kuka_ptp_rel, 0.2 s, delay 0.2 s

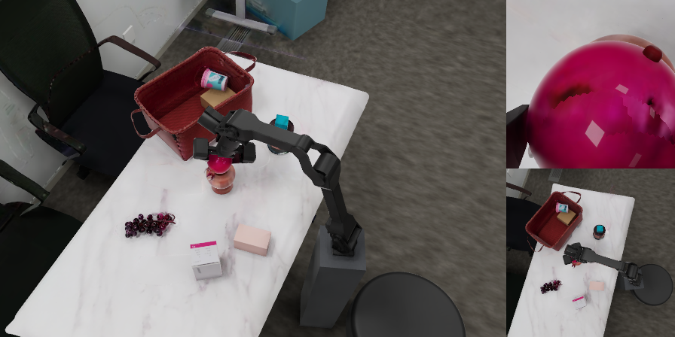R joints -25 111 102 -61 0 55, 403 -190 153, 30 -14 -94, -94 -18 -28, 74. Camera 229 579 1298, 5 -55 -84, -100 -9 0

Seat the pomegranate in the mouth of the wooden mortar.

PTP_REL {A1 -0.04, A2 -0.15, A3 -1.05, A4 0.86, A5 -0.01, A6 -0.04}
GRIP(33.1)
